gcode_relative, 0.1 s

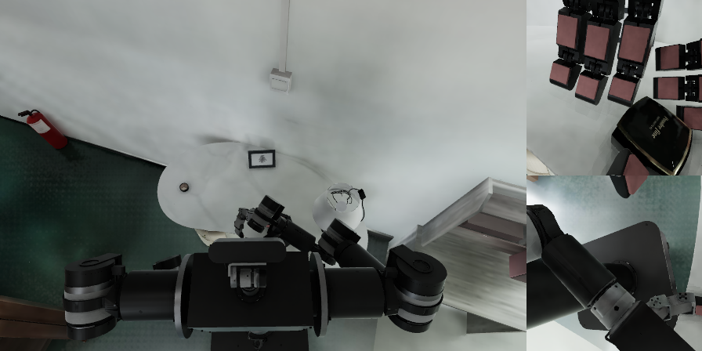R 324 48 152, 12 77 -63, -6 -62 -78, 117, tips -35 85 168, 68 209 225, 64 237 201, 68 255 167. L 383 -82 25, 12 -31 -94, -94 27 -20, 56, tips -26 -98 156, -4 -169 177, -31 -176 144, -31 -193 115. Camera -117 -38 1552, 48 0 -88, -1 -100 -1

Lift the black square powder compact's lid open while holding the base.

T1 G91 G1 X0.0 Y0.4 Z0.0 A0.0 B0.0 C0.0 S116.7
T2 G91 G1 X0.0 Y0.0 Z0.0 A0.0 B0.0 C0.0 S55.7
